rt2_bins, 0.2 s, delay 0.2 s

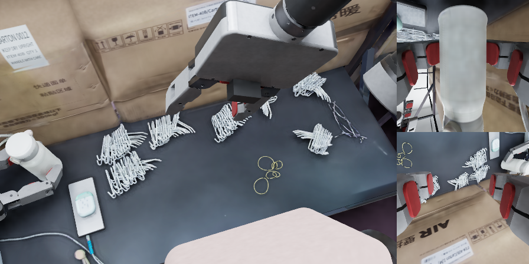R 353 -58 350, 19 28 -94, 25 92 32, 106. L 468 309 65, 42 -83 -37, 89 45 0, 45. Camera 82 36 897, 38 -11 -92, -29 -96 0

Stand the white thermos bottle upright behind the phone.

0 128 128 128 128 128 128 0 128 128 127 128 128 128 250
